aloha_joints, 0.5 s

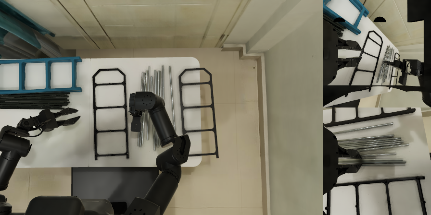R joints -42 -28 47 -61 61 -62 78, 431 -205 22, 0 -10 -99, 7 99 -10, 19. L joints 1 40 -14 -117 1 39 -55, 397 123 130, 27 -65 -71, -92 -38 0, 26. Camera 319 -307 1434, 9 0 -100, -1 -100 0
[0.015, 0.692, -0.252, -2.040, 0.024, 0.684, -0.952, 0.24, -0.731, -0.487, 0.820, -1.062, 1.062, -1.085, 1.360, 0.18]

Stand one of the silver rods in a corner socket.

[0.015, 0.692, -0.252, -2.040, 0.024, 0.684, -0.952, 0.25, -0.734, -0.461, 0.825, -1.052, 1.071, -1.070, 1.363, 0.17]
